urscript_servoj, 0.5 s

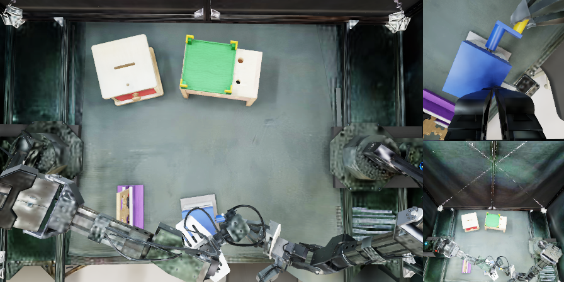R joints 53 17 38 -91 64 85, -184 -92 87, 32 87 -38, -61 -11 -78, 14. L joints -23 31 -26 -1 84 -61, -206 13 141, -2 -2 -100, -81 -59 3, 0. Camera -2 2 884, 6 -2 -100, 0 -100 2
servoj([0.9267, 0.3023, 0.6587, -1.5810, 1.1087, 1.4918]) # right
rq_move(201) # right
servoj([-0.4080, 0.5325, -0.4566, -0.0102, 1.4651, -1.0594]) # left
rq_move(255) # left

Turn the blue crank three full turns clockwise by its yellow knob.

servoj([0.8847, 0.1761, 0.7048, -1.5915, 1.0764, 1.4241]) # right
rq_move(255) # right
servoj([-0.4073, 0.5317, -0.4486, -0.0102, 1.4625, -1.0583]) # left
